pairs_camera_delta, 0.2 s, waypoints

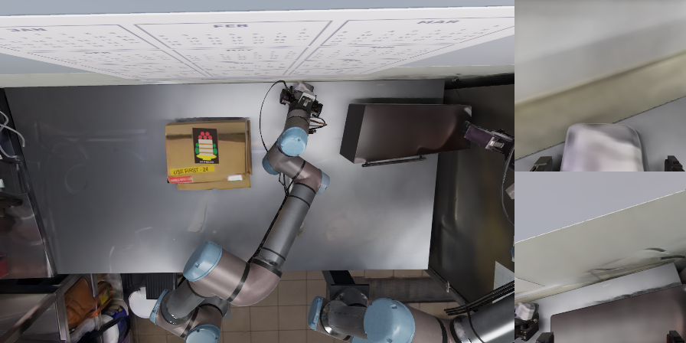R 501 -93 717, -11 -49 86, 96 18 23, 87. L 164 -282 1150, 19 -66 73, 93 35 8, 86. Camera 1200, 0 20 -98

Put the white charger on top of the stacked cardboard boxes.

R: position x=+0 y=+0 z=+0 grip=+1 | L: position x=+0 y=-3 z=+7 rotation rx=-0.1 ry=+0.0 rz=+0.1 grip=+1
